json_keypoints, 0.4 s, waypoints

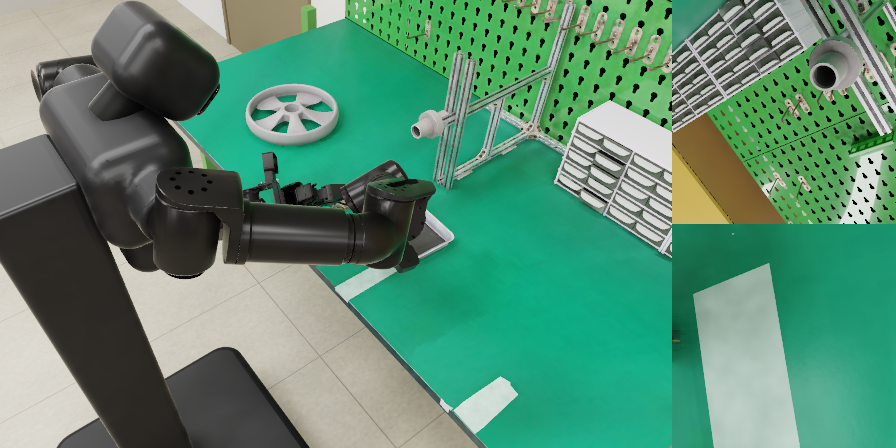R 472 -79 21, 6 26 -96, -98 19 0, 22. L 449 1 170, 85 -48 23, -43 -35 83, 29. Camera -158 -785 1059, 42 57 -71, 81 -59 0
{"right": {"points": [465.2, -111.1, 136.7, 492.7, -83.3, 21.3, 451.0, -75.3, 21.1]}, "left": {"points": [347.2, 58.2, 142.8, 438.5, -7.8, 190.8, 459.2, 9.2, 150.2]}}

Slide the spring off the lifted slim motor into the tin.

{"right": {"points": [463.6, -111.4, 145.1, 479.0, -79.6, 30.0, 459.4, -75.8, 30.2]}, "left": {"points": [347.3, 58.2, 142.8, 438.4, -7.9, 191.0, 459.3, 9.2, 150.0]}}
